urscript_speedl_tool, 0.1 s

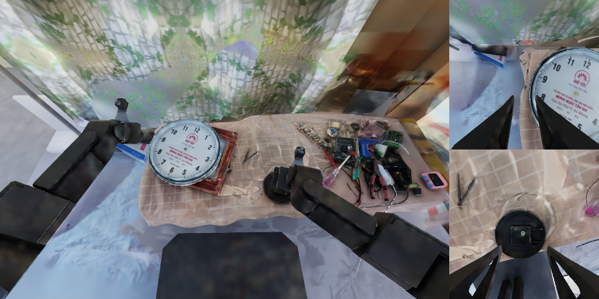R 221 607 215, 8 96 25, 97 -1 -25, 77. L -319 540 373, 0 86 52, 100 0 1, 37. Base. Camera 686, 0 87 50, 100 0 0

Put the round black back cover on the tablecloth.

speedl(in_tool([0.006, 0.024, 0.030, -0.04, 0.02, 0.01]), a=5) # right
rq_move(55) # right
speedl(in_tool([0.000, 0.000, 0.000, 0.00, 0.00, 0.00]), a=5) # left
rq_move(159) # left
set_base([0.000, 0.000, 0.00])
